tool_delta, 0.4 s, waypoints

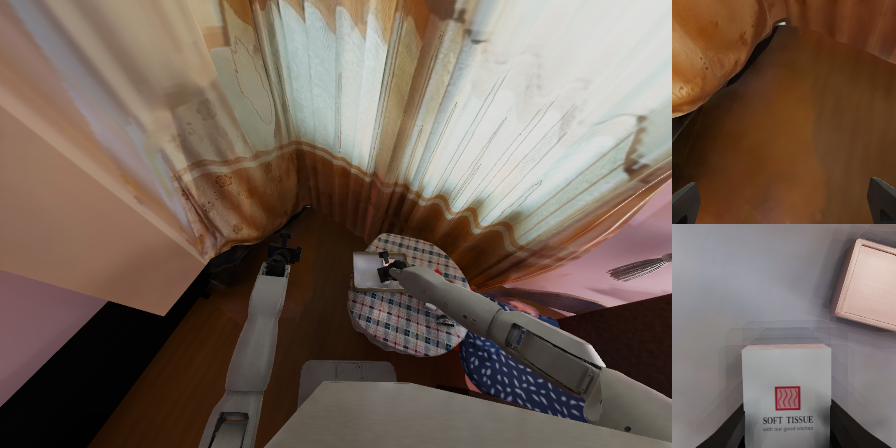R 240 920 370, -7 95 30, 97 0 24, 40. L -223 748 429, -6 65 76, 98 17 -6, 89. Base. Camera 966, 0 80 60, 100 0 0

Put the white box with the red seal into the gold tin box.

R490498512500499500460 L500500500500500500501
